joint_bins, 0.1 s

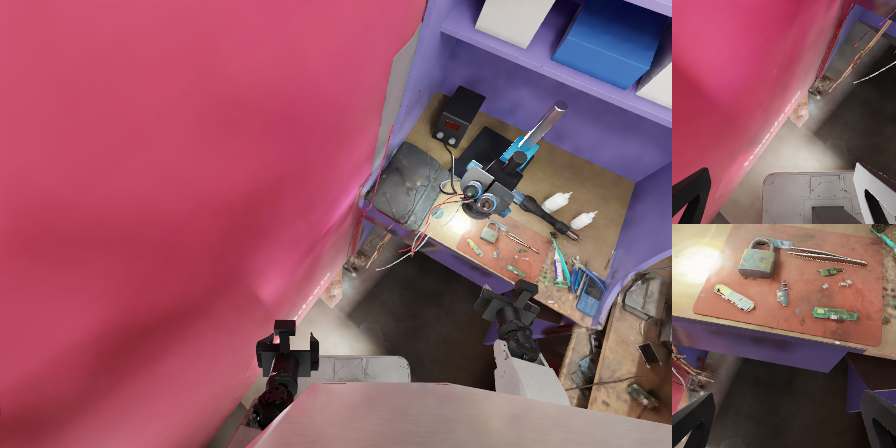R joints 32 -5 -10 92 -18 -11 -10, 331 -389 97, 71 -28 -65, -37 -93 0, 89. L joints -49 9 -12 -113 9 22 -16, 214 162 161, 65 0 -76, 0 -100 0, 89. Torso joints -30. Base. Camera 162 60 992, 38 0 -92, 1 -100 0

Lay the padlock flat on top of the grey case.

128 128 128 128 128 128 128 253 128 128 128 128 128 128 128 252 128 128 129 130
